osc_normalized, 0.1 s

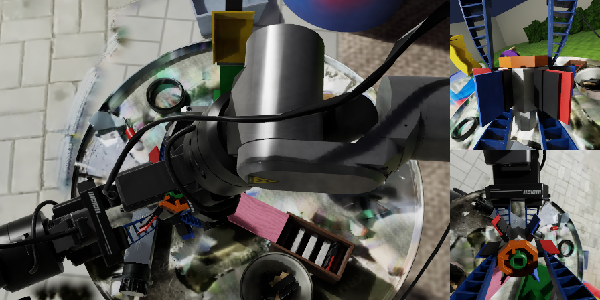R 346 103 181, 8 41 -91, 88 39 26, 69. L 347 132 117, 43 -90 -9, -88 -40 -26, 30. Camera 126 34 797, 41 1 -91, 3 -100 0

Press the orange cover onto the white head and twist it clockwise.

[0.003, 0.000, -0.001, 0.000, 0.000, 0.000, -0.41, -0.001, 0.003, -0.002, 0.000, 0.000, 0.000, 1.00]
